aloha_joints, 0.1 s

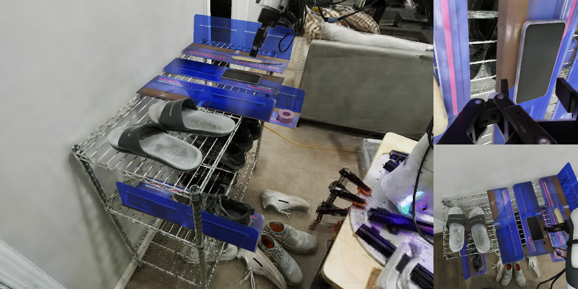R joints -15 35 -18 -85 41 105 -62, 642 -228 222, 13 46 -88, -30 86 41, 55. Camera 232 658 641, 40 -60 -69, -83 -55 0
[-0.264, 0.612, -0.319, -1.487, 0.719, 1.837, -1.076, 0.63]

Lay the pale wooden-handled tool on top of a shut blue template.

[-0.228, 0.726, -0.343, -1.383, 0.689, 2.124, -1.110, 0.68]
